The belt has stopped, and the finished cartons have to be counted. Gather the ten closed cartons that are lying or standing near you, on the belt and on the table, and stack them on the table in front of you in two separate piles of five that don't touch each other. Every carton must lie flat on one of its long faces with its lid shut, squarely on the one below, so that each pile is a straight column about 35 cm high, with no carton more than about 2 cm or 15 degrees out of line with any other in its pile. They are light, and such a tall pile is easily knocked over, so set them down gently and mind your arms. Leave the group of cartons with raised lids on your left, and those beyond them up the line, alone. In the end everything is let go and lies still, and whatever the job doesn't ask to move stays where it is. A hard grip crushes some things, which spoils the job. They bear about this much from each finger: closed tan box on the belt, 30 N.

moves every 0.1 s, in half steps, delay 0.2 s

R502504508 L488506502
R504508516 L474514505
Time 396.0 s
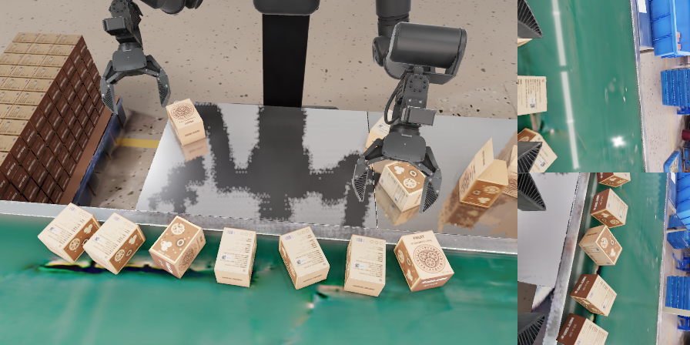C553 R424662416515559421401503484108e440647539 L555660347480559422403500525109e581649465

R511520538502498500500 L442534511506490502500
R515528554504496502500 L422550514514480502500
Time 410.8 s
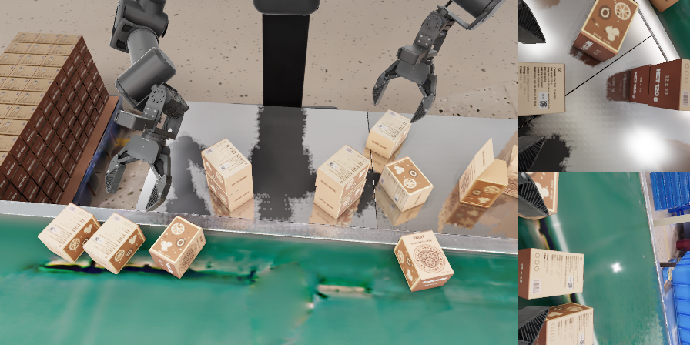C553 R416683365460557428413500549099e420644492 L582686440471590467424499565101e640557488

R494518490 L516514516
R502508498 L510508508
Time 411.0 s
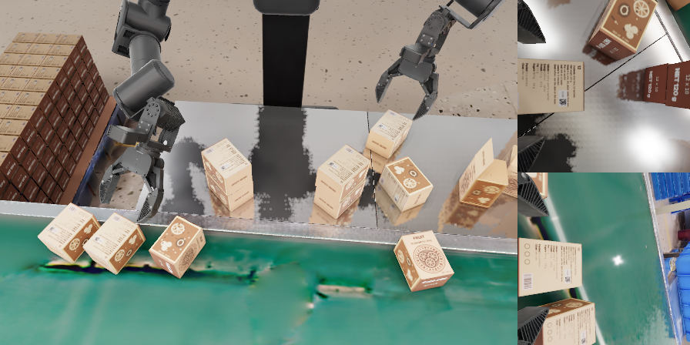C553 R414686362459557429414501550099e421644490 L585688443472590467424499565101e640557488

R506504500 L504504502
R504504500 L506504502
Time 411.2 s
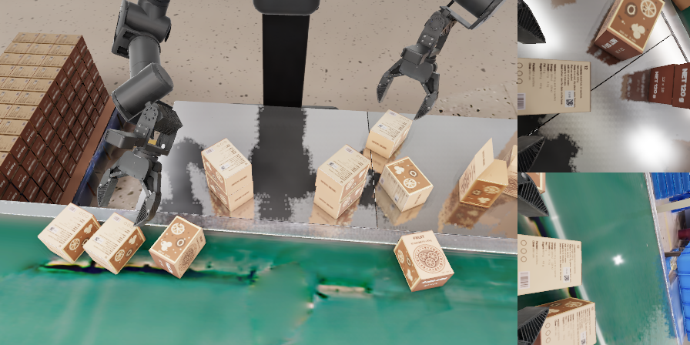C553 R413687362459557429414501550099e421644489 L585688444472590468424499565101e640557488

R504504500 L506504502
R506504500 L506504502
R504502500
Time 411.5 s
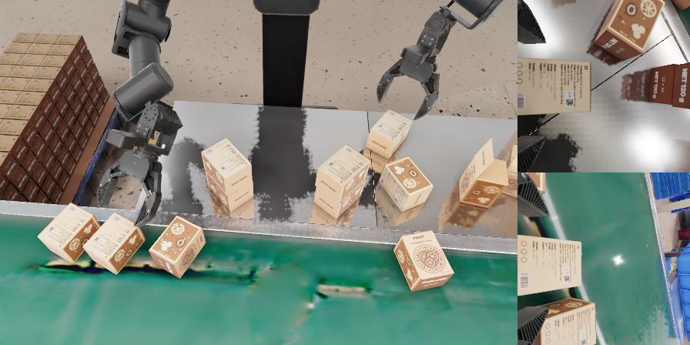C553 R413687362459557429414501550099e421644489 L585688444472590468424499565101e640557488

hold
hold
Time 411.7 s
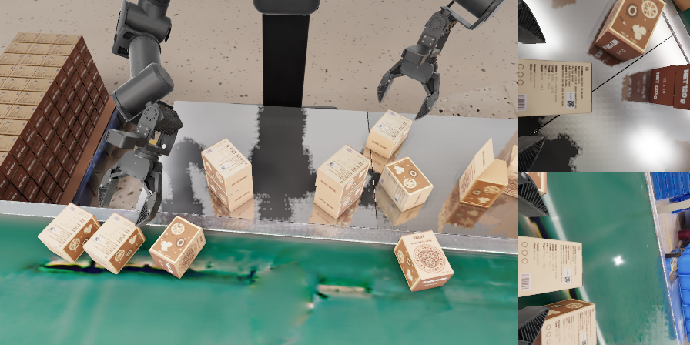C553 R414687362459557429413501550099e421644489 L586689444472590468424499565101e640557488

hold
R498510496 L500510498
R494518490 L498518496
R488542480500502500494 L496542490500500500494
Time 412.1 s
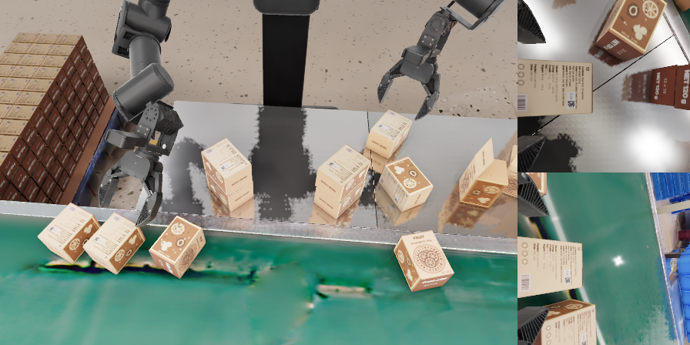C553 R414687362460557429413501550099e422644489 L586689444472591468424499565101e641558488

R483560470500502502494 L492562484500500500494
R485564474502500500488 L490562484500500500488
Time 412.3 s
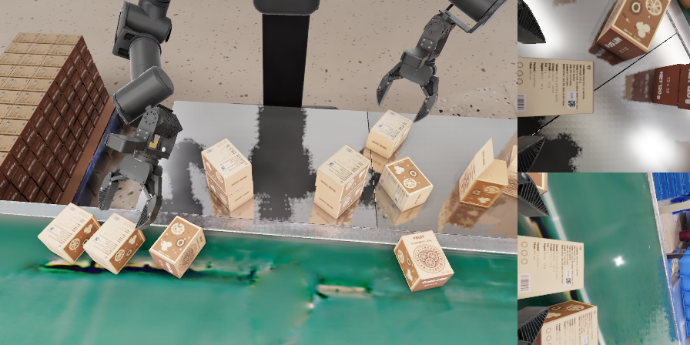C553 R412691360459557429413501550099e423644487 L585693443472591468424499565100e642563487

R487552476500500500488 L490552484500500500488
R488530484500502500488 L494532488498500500488
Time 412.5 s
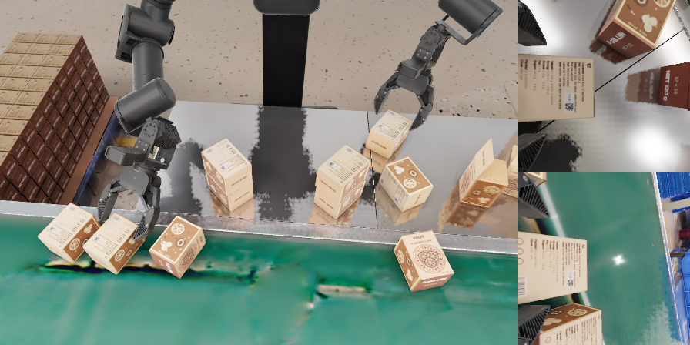C553 R411698357459557429413500550094e425644485 L584700442472591469424499565094e643570486

R496518494502502500488 L496516490498500500488
R498504496500500500488 L500506496500498498488
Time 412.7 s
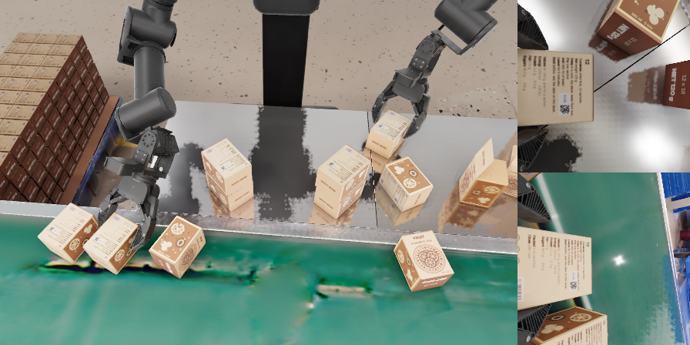C553 R410702355459557429414500550085e426644483 L583704441472591469424499565086e644575486

R500500498498500500488 L500502496500500498488
R500486500500500500488 L498484496498500500488
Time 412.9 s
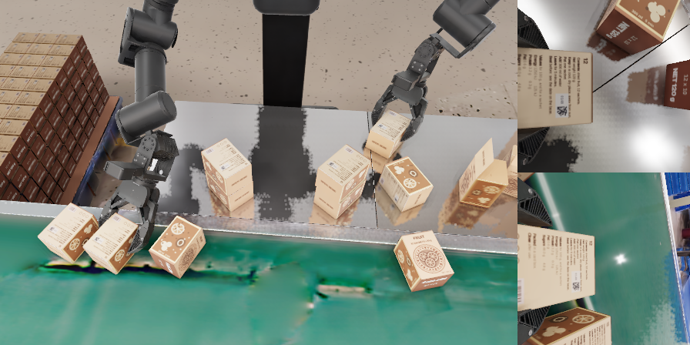C553 R410702355459558429414500550078e427644482 L584705441473591468423499564078e644576486

R502474502500500500488 L496470496498500502488
R518442512498496500488 L492438488500500500488
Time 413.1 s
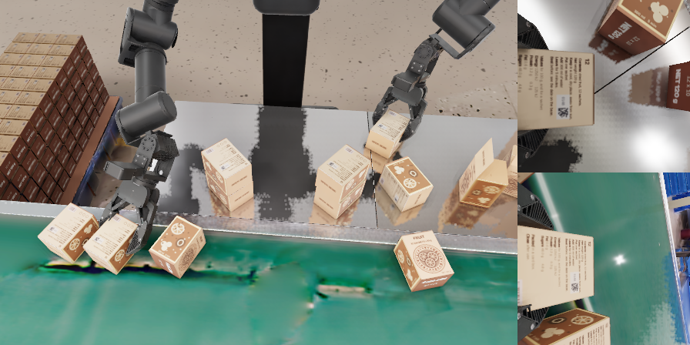C553 R410702355459557429413500550072e426644482 L584704441473591469424499565073e644575486

R531418521498494500488 L486412482500502500488
R557406537498476500488e467498551 L467390457496504500494
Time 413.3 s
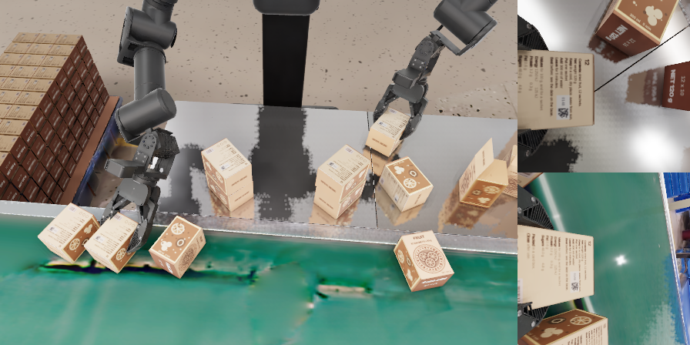C553 R412697356460558429413500549070e425644484 L584700441473591470423499564071e643571486

R575404546498460500494e453490561 L457386445496506500494
R585412558498450500494 L438388425494508502494
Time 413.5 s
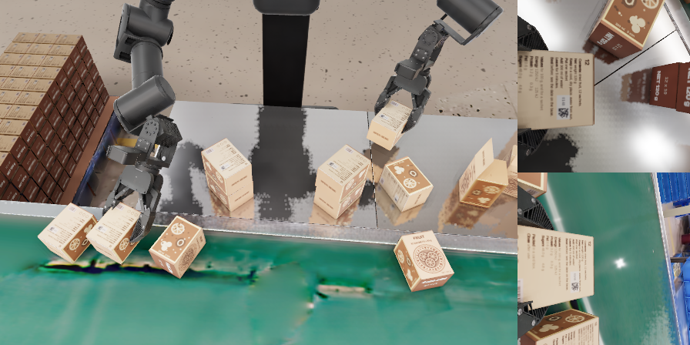C553 R418688359465558426409500542069e421644488 L581690439473592470423498564071e642564487

R590418562498444502494 L434398416494508500504
R592426566498438502504 L428412410494510500500
